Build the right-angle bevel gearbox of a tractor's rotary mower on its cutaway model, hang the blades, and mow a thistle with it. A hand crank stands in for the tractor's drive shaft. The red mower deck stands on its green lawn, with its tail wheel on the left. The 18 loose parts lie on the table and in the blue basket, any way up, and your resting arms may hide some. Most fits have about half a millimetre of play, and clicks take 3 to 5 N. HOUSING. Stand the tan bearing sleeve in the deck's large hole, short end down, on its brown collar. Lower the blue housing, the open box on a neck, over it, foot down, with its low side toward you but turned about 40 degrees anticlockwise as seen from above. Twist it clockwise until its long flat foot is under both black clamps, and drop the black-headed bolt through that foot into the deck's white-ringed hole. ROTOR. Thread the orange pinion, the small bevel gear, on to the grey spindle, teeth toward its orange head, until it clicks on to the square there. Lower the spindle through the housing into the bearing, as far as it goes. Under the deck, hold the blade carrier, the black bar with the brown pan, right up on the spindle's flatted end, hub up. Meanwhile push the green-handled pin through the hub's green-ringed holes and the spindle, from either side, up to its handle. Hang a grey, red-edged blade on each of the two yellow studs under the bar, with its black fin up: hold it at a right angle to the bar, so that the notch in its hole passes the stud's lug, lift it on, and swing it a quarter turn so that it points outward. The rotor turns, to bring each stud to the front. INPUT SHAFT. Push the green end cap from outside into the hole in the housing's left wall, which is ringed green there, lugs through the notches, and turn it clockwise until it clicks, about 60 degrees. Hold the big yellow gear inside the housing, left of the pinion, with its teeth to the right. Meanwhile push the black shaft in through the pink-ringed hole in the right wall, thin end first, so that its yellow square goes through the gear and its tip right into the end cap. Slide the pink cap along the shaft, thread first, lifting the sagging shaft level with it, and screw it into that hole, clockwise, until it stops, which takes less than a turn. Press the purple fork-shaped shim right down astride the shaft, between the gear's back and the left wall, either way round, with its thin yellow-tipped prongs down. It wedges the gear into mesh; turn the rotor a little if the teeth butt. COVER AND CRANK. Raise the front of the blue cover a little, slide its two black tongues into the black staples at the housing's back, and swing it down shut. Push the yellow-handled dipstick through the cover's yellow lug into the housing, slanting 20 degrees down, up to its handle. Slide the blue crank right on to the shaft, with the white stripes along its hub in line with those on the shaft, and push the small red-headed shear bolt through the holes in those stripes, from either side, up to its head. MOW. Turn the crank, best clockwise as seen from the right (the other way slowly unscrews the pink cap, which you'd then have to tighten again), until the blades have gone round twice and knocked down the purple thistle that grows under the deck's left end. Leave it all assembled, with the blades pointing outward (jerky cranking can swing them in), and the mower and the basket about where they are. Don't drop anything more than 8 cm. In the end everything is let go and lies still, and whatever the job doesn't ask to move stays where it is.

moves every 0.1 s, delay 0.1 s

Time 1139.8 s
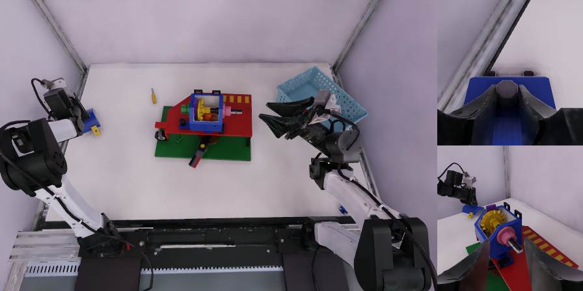C562 R531632346418471550552501586039 L364695386457551574587501550022

L500459501504500502490
L498460504507500503490
L497462506508500503490
L497465507509500503490
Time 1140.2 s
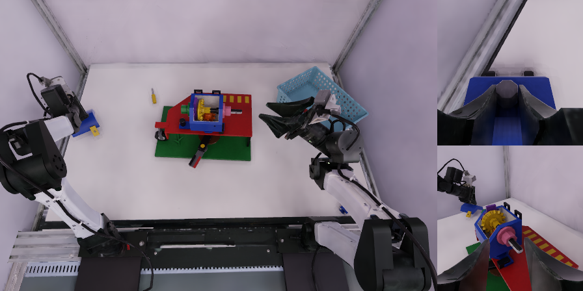C562 R531632346418471550552501586039 L365693385458555572587501550022

L497467507509500503490
L497466508509500503490
L497465509509500504490
L498467508509500503490
